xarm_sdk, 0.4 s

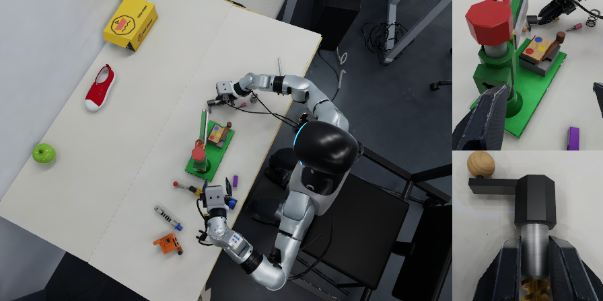R 412 -139 14, 55 52 -65, 69 -73 0, 16. L 243 171 221, 47 -77 -43, -84 -54 6, 55. Camera 156 274 1159, 11 -21 -97, -88 -47 0
right.set_servo_cartesian([412.1, -138.6, 13.6, 179.8, -49.7, 43.6])
right.set_gripper_position(167)
left.set_servo_cartesian([242.6, 171.0, 220.9, 172.5, -64.2, -50.3])
left.set_gripper_position(585)

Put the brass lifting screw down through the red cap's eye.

right.set_servo_cartesian([380.6, -128.1, 57.7, 177.8, -62.4, 41.8])
right.set_gripper_position(0)
left.set_servo_cartesian([234.2, 161.9, 244.0, 160.1, -70.2, -51.8])
left.set_gripper_position(399)
